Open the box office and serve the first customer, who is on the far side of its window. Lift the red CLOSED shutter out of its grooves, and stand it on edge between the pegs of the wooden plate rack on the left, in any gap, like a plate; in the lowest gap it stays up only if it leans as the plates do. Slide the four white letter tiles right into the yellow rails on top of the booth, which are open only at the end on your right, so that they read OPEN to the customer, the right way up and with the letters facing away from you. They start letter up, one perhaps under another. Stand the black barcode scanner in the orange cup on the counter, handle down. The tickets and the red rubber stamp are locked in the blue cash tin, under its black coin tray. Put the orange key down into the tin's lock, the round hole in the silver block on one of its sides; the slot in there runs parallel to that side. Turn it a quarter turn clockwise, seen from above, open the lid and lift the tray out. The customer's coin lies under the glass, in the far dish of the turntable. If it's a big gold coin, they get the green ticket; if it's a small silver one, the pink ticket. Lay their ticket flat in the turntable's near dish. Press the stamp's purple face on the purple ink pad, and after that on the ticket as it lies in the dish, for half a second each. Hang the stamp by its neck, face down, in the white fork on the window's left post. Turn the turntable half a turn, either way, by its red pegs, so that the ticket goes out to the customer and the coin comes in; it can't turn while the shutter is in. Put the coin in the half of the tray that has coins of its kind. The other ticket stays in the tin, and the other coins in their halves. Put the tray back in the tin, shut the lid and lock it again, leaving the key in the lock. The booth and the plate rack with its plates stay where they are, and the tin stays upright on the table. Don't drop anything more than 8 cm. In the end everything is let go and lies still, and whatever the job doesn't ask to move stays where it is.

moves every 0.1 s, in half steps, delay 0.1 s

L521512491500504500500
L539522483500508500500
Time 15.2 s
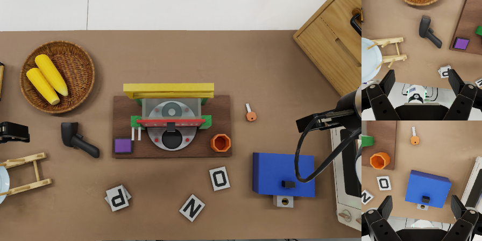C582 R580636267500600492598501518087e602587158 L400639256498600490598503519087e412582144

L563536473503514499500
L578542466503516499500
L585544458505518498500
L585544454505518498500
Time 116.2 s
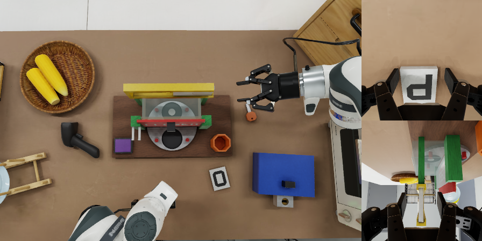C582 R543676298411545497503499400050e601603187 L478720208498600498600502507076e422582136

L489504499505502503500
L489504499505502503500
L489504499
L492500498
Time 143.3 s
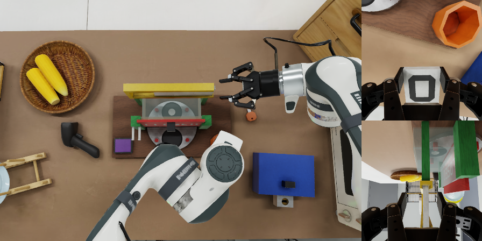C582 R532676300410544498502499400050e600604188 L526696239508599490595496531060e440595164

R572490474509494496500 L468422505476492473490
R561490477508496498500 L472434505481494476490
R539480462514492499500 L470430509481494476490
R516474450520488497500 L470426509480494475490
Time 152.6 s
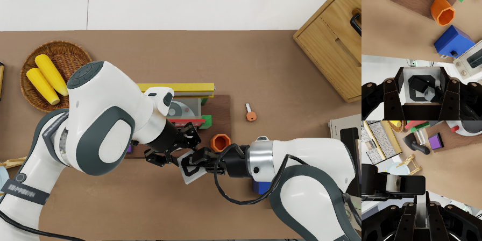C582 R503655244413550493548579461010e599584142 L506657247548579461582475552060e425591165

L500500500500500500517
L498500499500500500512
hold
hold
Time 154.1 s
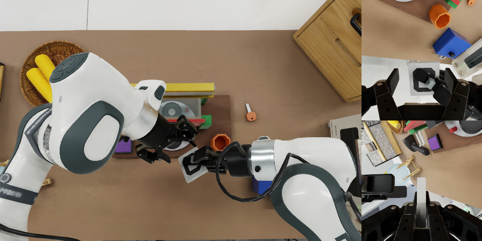C582 R504656246413550494547577458010e599584143 L502651251548581465582474552076e425590165

R551528574462514495490 L475484525517514514500
R549528580460514494490 L484502516521518516493
R548530582456514494490 L491516516525518516493
R543526574460512494490 L496518516525518516493
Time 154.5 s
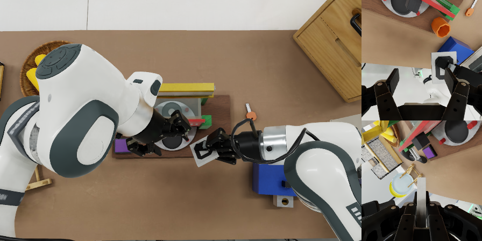C582 R513660256413550494543567440010e599585151 L496649256538589473587477544070e425590164

R548528579457512495490 L498524512528518516500
R551530581456512494490 L497532510530518516500
R546528574460510494490 L494532506526516515500
R550530578458512493490 L494534503528516516494
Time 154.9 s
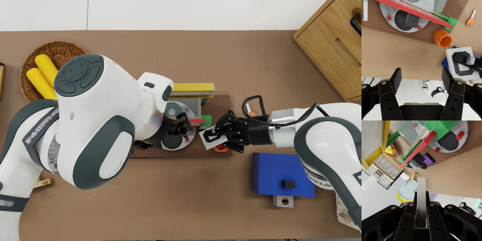C582 R519663266413550493538555426010e599588160 L497653258528595483591479535069e426589162

R553534582456514494490 L491534504530518516494
R548530575458512493490 L491530504528516516494
R551532577457512495490 L490532501528516516500
R554534580456512494490 L489534503529516518500
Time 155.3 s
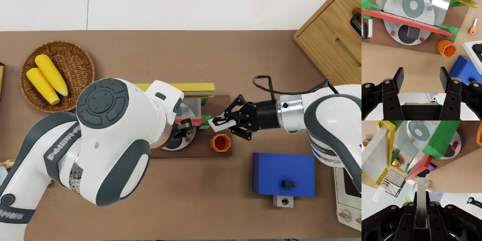C582 R526666275413549491532541415010e600592169 L496658260519598496595482526063e426588158

R549532573458510493490 L490532501527516517500
R553536577456512492490 L492534502527516517493
R557538579456512492490 L492534502529516518493
R552536572458512493490 L492532502525514516494
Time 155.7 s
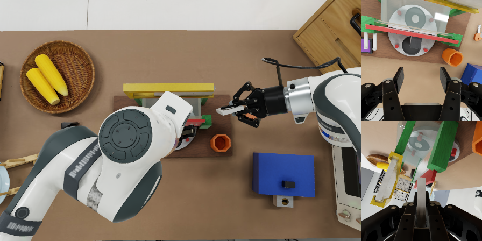C582 R532669285413548490525525407010e601597179 L495662262510599510598488517056e426586154

R545536571460510494490 L490532501525514516500
R535534565461510492490 L492530502525512516500
R528532561464508491490 L492528502524508514500
R521528548470506492490 L494522499519506511500
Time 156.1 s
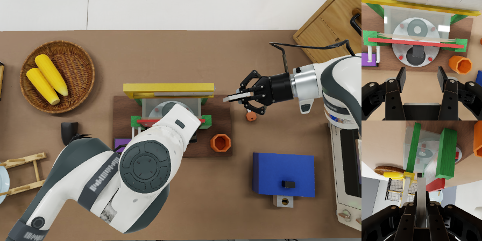C582 R537672293413547489519512403010e602602186 L494666264504598521599494509056e426585151

R509524533478502495490 L495520497516504509494
R499520518483500493490 L494518499513504510494
R494516510487498495490 L494516499513502510494
R490512506490498494490 L496514500512502507500
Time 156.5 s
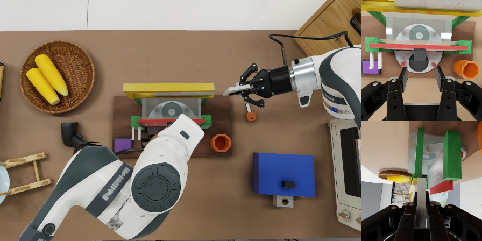C582 R536674297413547488517505402010e602606191 L494669264500595530600499504050e426585149

R486512504490498494490 L497514501512502507500
R485514503490498494490 L496514500510502506500
R486516504490498494490 L496514500510502506500
R492518507491498495490 L497510498507500504500
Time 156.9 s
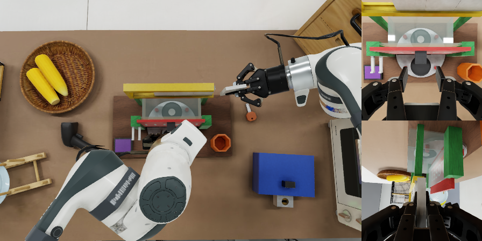C582 R534673297413547486517504402010e602607191 L493671265497593536600502502050e425584148

R498518508492498493490 L497506498
R502518508492500493490
R505518507492500493490
R505518507492500493490
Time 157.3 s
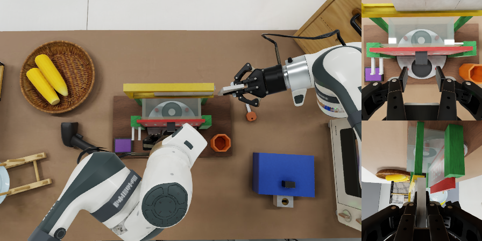C582 R533673297413547486518504402010e601607191 L493672265497593538600503501050e425584148

R505518507492500493490
R503516506494500494490
R503512504495500497490
R502506501
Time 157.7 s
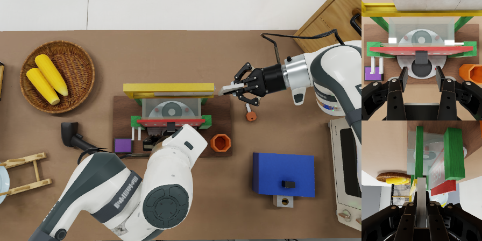C582 R533675298414548485517501401010e601608193 L493672265496592538600503502050e425584147

hold
R502496497
R502496497
R502496497
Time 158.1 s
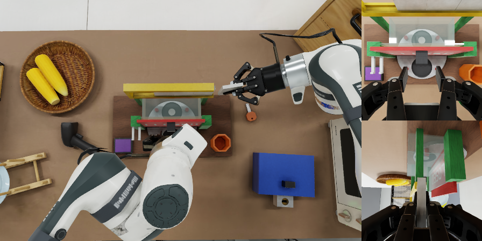C582 R533676298414549485517500402010e601609193 L493672265496592538600503503050e425584147

R502498497
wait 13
R494500494
R486500492501498498490
R481500494
R475500495
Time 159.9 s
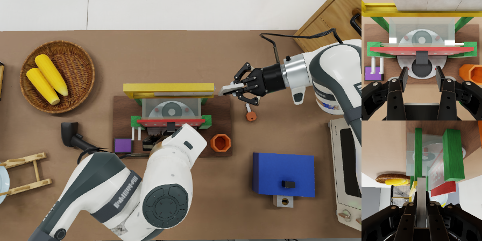C582 R533676298414548484518500402010e601609193 L493672265496592538600503503050e425584147

R472500496
R473502499
R478502502
R485502503
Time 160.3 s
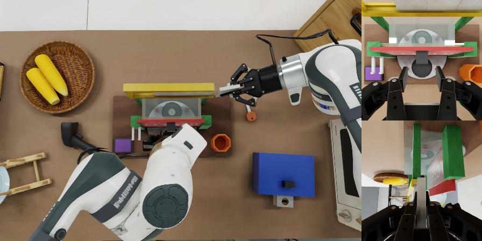C582 R530675296414548483519500402010e600609193 L493672265496592538600503503050e425584147

R488504509
R490504515
R490504517
R488504521
R488504525
R486504529
R485508526
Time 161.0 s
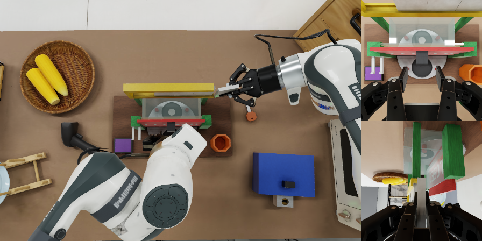C582 R530675297414548483519500402010e600609193 L493672265496592538600503503050e425584147

R483512523
R480516519
R480518516
R480516516
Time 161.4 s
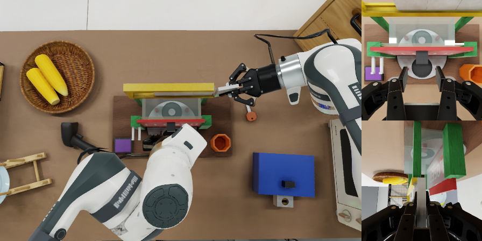C582 R529675296414548483520500402010e600609193 L493672265496592538600503502050e425584147

R483514518
R485514519
R487514520
R487514520
R487514520
